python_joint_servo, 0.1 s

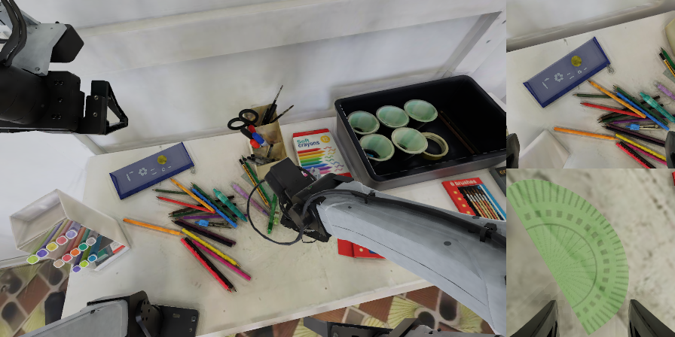R joints 39 93 48 -38 14 57, 240 -90 21, 24 -13 -96, -33 -94 4, 47. L joints 14 76 99 -85 6 10, 271 280 321, 48 1 -88, 3 -100 0, 98. Camera 58 -1 567, 51 9 -86, 10 -99 -4
right.servo_j([0.681, 1.630, 0.829, -0.661, 0.253, 0.998])
right.gripper.move(0.047)
left.servo_j([0.237, 1.334, 1.733, -1.478, 0.099, 0.182])
left.gripper.move(0.098)

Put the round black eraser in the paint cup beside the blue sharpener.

right.servo_j([0.647, 1.683, 1.005, -0.724, 0.233, 1.229])
right.gripper.move(0.040)
